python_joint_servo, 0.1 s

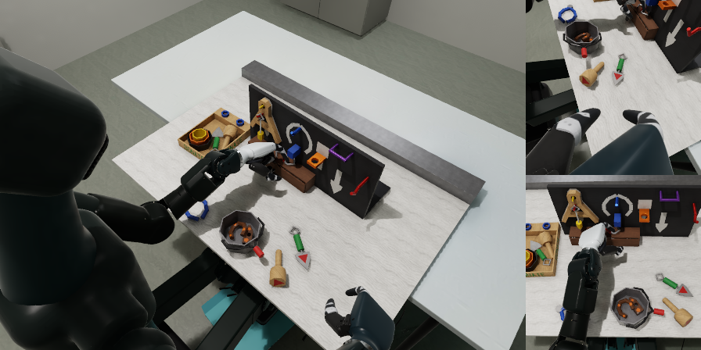R joints -61 -109 81 -33 40 10 -6, 340 -349 215, 34 63 -69, 92 -36 13, 26, tips -6 68 200, 0 112 197, -12 80 139, -35 88 135, -57 99 133. L joints -46 -10 5 18 75 15 -33, 605 23 85, 29 -69 -67, 93 35 4, 66, tips -18 63 175, -8 179 172, 5 111 123, 28 117 119, 51 127 115. Camera 28 -422 942, 47 43 -77, 67 -74 0
right.servo_j([-1.069, -1.898, 1.407, -0.574, 0.699, 0.180, -0.098])
right.gripper.move(0.026)
right.move_thumb(-0.006, 0.068, 0.200)
right.move_index(0.000, 0.112, 0.197)
right.move_middle(-0.012, 0.080, 0.139)
right.move_ring(-0.035, 0.088, 0.135)
right.move_little(-0.057, 0.099, 0.133)
left.servo_j([-0.798, -0.176, 0.083, 0.311, 1.314, 0.262, -0.580])
left.gripper.move(0.066)
left.move_thumb(-0.018, 0.063, 0.175)
left.move_index(-0.008, 0.179, 0.172)
left.move_middle(0.005, 0.111, 0.123)
left.move_ring(0.028, 0.117, 0.119)
left.move_little(0.051, 0.127, 0.115)

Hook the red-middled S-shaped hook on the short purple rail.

right.move_thumb(-0.006, 0.067, 0.200)
right.move_index(0.000, 0.113, 0.197)
left.servo_j([-0.835, -0.166, 0.097, 0.389, 1.291, 0.240, -0.538])
left.gripper.move(0.065)
left.move_thumb(-0.018, 0.064, 0.175)
left.move_index(-0.008, 0.178, 0.172)
